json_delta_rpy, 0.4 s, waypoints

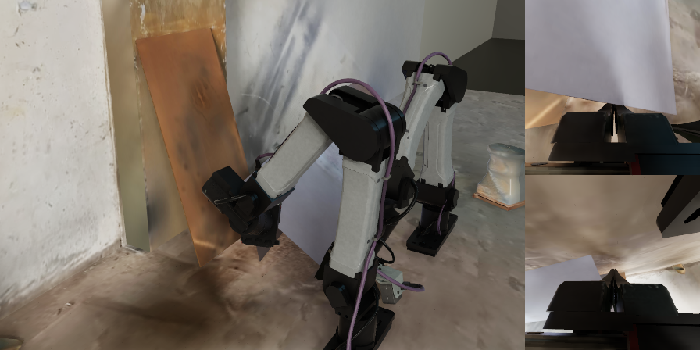R 127 100 31, 39 17 -90, 1 98 18, 0. L 268 77 63, 22 -85 -49, -97 -26 2, 0. Camera -260 922 631, 50 -78 -39, -84 -54 -1

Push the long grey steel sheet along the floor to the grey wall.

{"right": {"position": {"x": -0.2, "y": -7.3, "z": -7.5}, "rotation": {"roll": -1.2, "pitch": -0.2, "yaw": 0.0}}, "left": {"position": {"x": 1.8, "y": 2.2, "z": 0.7}, "rotation": {"roll": -0.1, "pitch": 0.1, "yaw": 0.9}}}
